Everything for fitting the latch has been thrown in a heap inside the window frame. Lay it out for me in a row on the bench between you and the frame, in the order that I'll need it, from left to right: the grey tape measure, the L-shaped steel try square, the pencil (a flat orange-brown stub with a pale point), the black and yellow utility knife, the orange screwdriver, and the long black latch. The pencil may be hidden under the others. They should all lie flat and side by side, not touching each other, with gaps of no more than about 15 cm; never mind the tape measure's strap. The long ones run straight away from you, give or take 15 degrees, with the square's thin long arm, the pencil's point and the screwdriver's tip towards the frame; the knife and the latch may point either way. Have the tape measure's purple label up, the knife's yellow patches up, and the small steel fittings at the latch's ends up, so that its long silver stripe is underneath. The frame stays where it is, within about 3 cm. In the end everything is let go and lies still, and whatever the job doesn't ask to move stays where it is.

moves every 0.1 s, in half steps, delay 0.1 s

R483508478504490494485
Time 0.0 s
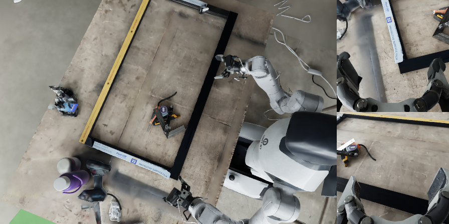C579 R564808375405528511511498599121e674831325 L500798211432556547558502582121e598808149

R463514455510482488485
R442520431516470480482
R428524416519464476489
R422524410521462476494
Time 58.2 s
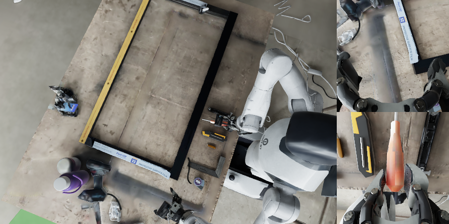C579 R587843295469595509526500596032e614727345 L489798197432556547558502582121e597799141

R526554497500500494490e465508457
R522548503502500494490
R520546500
R518542500500500494490
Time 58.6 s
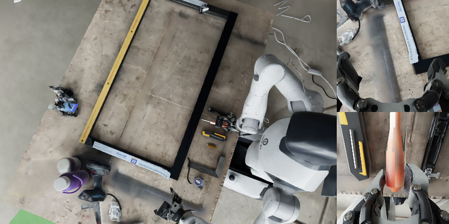C579 R590851294470595508526500596032e609730340 L489798197432556547558502582121e597799141

R516540500
R512532500
R510526500
R508516500
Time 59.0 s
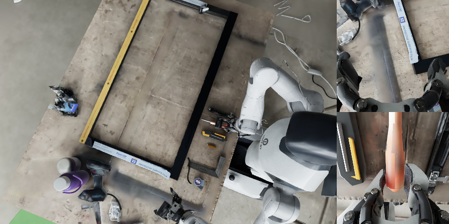C579 R592858294472596508526499597032e606735339 L489798197432556547558502582121e597799141

R506508500
R506504502500502498517
R506504502500502498517
R506504500498500498515
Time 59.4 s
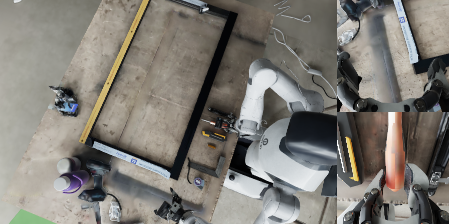C579 R592859294472596509526499596045e605736339 L489798197432556547558502582121e597799141

R504504500
R504504502e498496494
Re498496492
hold
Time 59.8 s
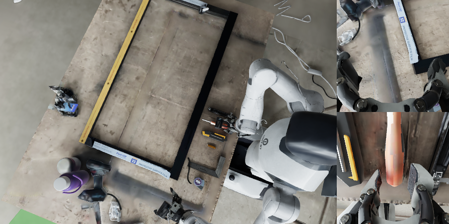C579 R593859294473596508526499597048e605736338 L489798197432556547558502582121e597799141

hold
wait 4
R492480502
R482460506
R469440521
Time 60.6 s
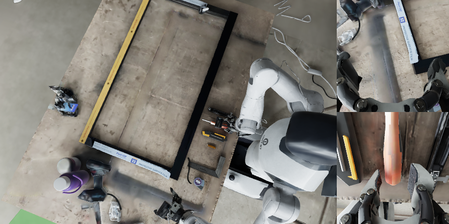C579 R592857295474596508526499597048e607733339 L489798197432556547558502582121e597799141

R467430535
R469428563
R474432585
R478438600e597438534
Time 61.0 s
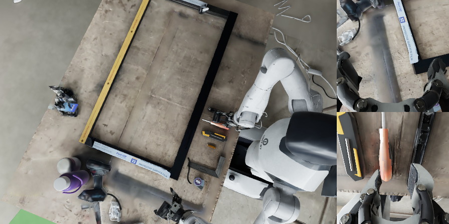C579 R587844303474596507525500597048e620722346 L489798197432556547558502582121e597799141

R480440600e595446524
R480438600
R478440598
R480450580
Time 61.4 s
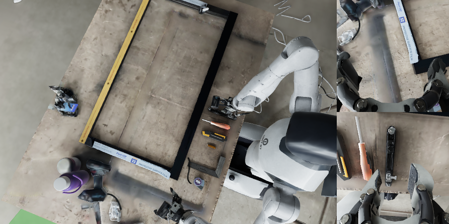C579 R583831325474596507525500597048e639711351 L489798197432556547558502582121e597799141

R485460564
R491478534
R494492514e510506510
Re502508510
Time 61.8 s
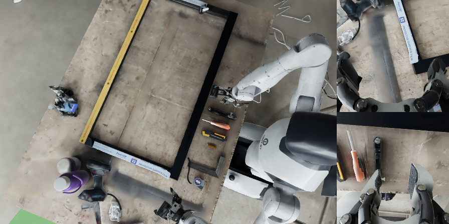C579 R581826333473596508526499597048e647709353 L489798197432556547558502582121e597799141

hold
hold
hold
hold
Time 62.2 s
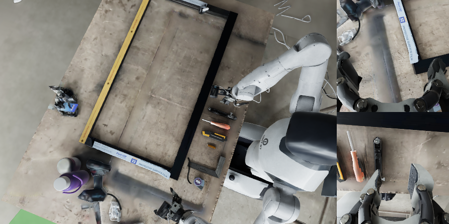C579 R581826333473596508526499597048e647709353 L489798197432556547558502582121e597799141

hold
hold
hold
hold
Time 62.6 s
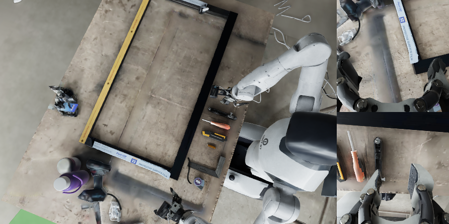C579 R581826333473596508526499597048e647710354 L489798197432556547558502582121e597799141

hold
hold
hold
hold
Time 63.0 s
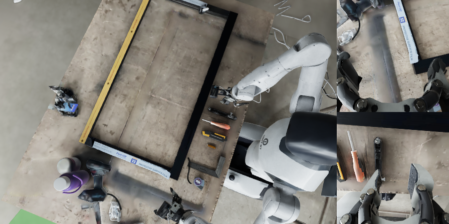C579 R581826333473596508526499597048e647710354 L489798197432556547558502582121e597799141

hold
hold
hold
hold
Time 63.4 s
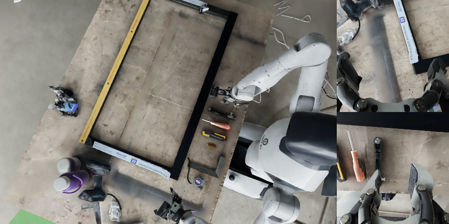C579 R581826333473596508526499597048e647710354 L489798197432556547558502582121e597799141

done
